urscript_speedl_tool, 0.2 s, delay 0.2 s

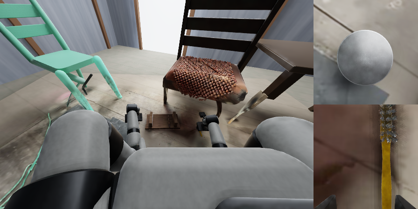R 365 696 404, 0 94 34, 100 -1 2, 43. L -186 666 465, -5 94 34, 99 0 14, 88. Base. Camera 683, 0 72 70, 100 0 0

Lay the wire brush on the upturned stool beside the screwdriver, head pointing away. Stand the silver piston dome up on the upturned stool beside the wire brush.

speedl(in_tool([-0.002, 0.028, -0.002, 0.00, 0.04, -0.01]), a=5) # right
rq_move(129) # right
speedl(in_tool([0.000, 0.000, 0.000, 0.00, 0.00, 0.00]), a=5) # left
rq_move(4) # left
set_base([0.000, 0.000, 0.00])
